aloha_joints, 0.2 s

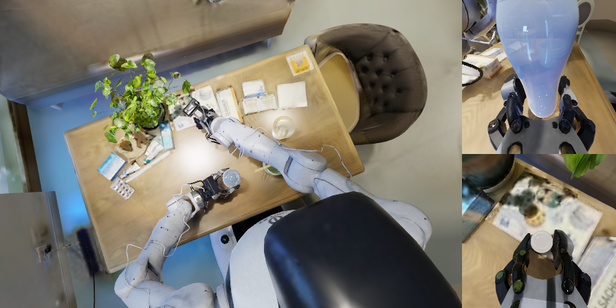R joints -38 -102 33 -27 -54 9 20, 577 88 26, 64 35 -69, 48 -87 0, 43. L joints 65 -49 -18 -74 78 -24 48, 265 51 83, 17 -98 -7, -99 -17 0, 67. Camera 247 65 1136, 10 -4 -99, -37 -93 0
[1.142, -0.859, -0.315, -1.290, 1.357, -0.415, 0.834, 0.55, -0.661, -1.775, 0.575, -0.469, -0.950, 0.151, 0.357, 0.35]

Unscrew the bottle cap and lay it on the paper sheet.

[1.142, -0.859, -0.315, -1.290, 1.357, -0.415, 0.834, 0.22, -0.661, -1.778, 0.575, -0.466, -0.950, 0.151, 0.355, 0.00]
